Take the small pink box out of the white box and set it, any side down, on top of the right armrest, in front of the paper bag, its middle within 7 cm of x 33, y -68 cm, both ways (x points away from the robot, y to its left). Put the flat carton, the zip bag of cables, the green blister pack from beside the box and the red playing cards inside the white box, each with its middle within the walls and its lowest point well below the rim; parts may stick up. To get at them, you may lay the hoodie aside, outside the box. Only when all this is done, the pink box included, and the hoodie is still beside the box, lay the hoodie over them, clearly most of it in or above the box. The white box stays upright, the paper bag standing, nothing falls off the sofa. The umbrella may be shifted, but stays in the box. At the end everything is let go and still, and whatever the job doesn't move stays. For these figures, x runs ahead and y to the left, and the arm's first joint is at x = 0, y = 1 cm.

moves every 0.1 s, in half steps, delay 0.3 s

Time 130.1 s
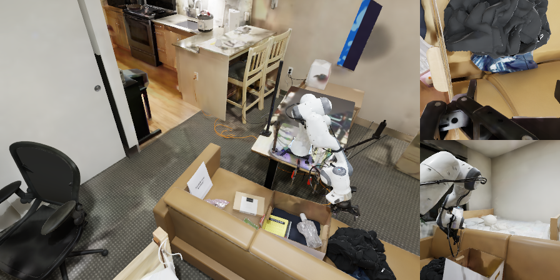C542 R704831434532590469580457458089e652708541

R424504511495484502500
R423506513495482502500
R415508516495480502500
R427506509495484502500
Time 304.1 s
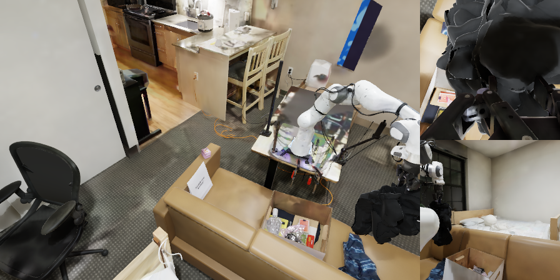C542 R736743422510597479493480402048e707691553

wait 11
R476500507
R450500517
R423500525
R407496534
R399494541
R421494537499496497490
R423496538499494497490
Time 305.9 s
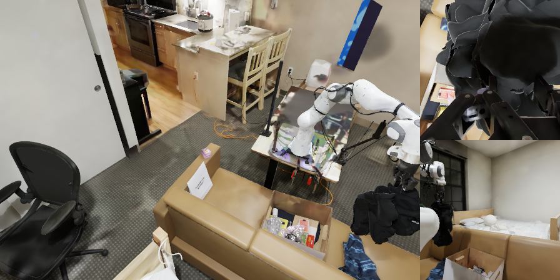C542 R732744422509597479492480402048e706690554

R423498538499494497490
R416498539499494497490
R431498531
R428496532
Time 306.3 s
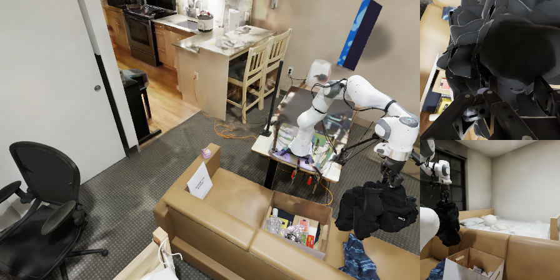C542 R717743427509597479492480402048e699686560

R423494534
R413494535
R428494529
R425492530
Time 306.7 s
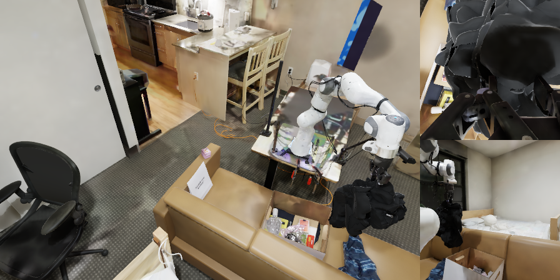C542 R706744431510597479492480402048e694683565

R422492531
R412494533
R429492528
R426492528
